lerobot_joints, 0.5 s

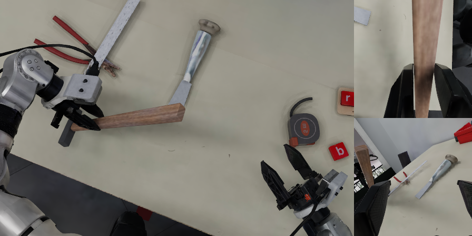R joints -10 -30 -10 -9 54 33 48, 304 -109 140, 58 81 10, 73 -45 -52, 74. L joints -64 83 -71 29 -52 -5 -92, 252 234 120, -12 -70 -70, -96 -9 25, 21. Camera 104 12 941, 25 9 -96, 36 -93 0
{"right_j1.pos": -9.8, "right_j2.pos": -29.7, "right_j3.pos": -9.8, "right_j4.pos": -8.5, "right_j5.pos": 54.1, "right_j6.pos": 33.4, "right_j7.pos": 48.1, "right_grip.pos": 89, "left_j1.pos": -64.1, "left_j2.pos": 83.2, "left_j3.pos": -70.7, "left_j4.pos": 29.4, "left_j5.pos": -52.2, "left_j6.pos": -4.8, "left_j7.pos": -91.8, "left_grip.pos": 25}

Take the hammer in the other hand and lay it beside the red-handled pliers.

{"right_j1.pos": -5.7, "right_j2.pos": -36.1, "right_j3.pos": -13.5, "right_j4.pos": -13.1, "right_j5.pos": 52.0, "right_j6.pos": 35.5, "right_j7.pos": 44.6, "right_grip.pos": 90, "left_j1.pos": -60.6, "left_j2.pos": 86.2, "left_j3.pos": -72.4, "left_j4.pos": 37.2, "left_j5.pos": -40.3, "left_j6.pos": -19.1, "left_j7.pos": -89.1, "left_grip.pos": 0}
